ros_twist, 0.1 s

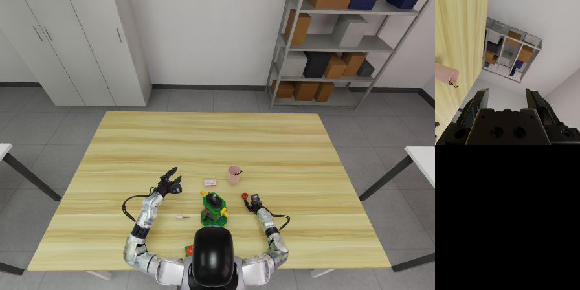R 397 -198 40, 81 31 -50, -35 94 1, 47. L 382 163 316, 87 -48 -10, 25 26 93, 49. Camera -130 5 1116, 65 -2 -76, 0 -100 3

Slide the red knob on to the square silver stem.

right_twist: {linear: {x: 0.000, y: 0.002, z: 0.005}, angular: {x: 0.00, y: 0.00, z: 0.00}}
right_gripper: {position: 0.046}
left_twist: {linear: {x: 0.055, y: 0.156, z: 0.013}, angular: {x: -1.22, y: 0.10, z: 0.46}}
left_gripper: {position: 0.049}
